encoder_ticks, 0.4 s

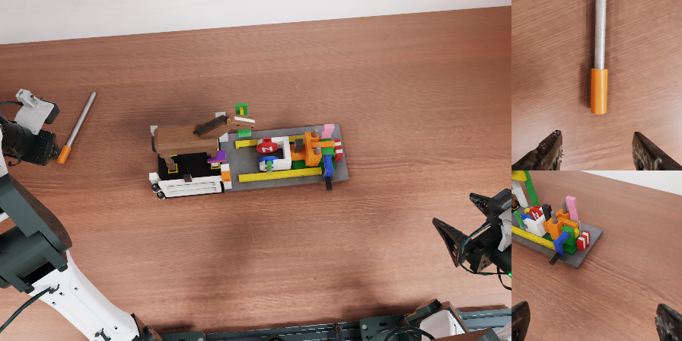R joints -66 61 44 -78 -64 -96, 192 -302 219, 79 42 -45, 46 -89 0, 78. L joints 31 128 106 -59 10 51, 419 464 81, 22 -8 -97, -35 -94 0, 41. Camera 49 61 910, 33 -4 -94, -8 -100 1
1299,2746,2545,1155,1321,953,78,2396,3503,3252,1379,2167,2626,41

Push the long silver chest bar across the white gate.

1299,2746,2545,1155,1321,953,79,2384,3534,3229,1433,2165,2613,41
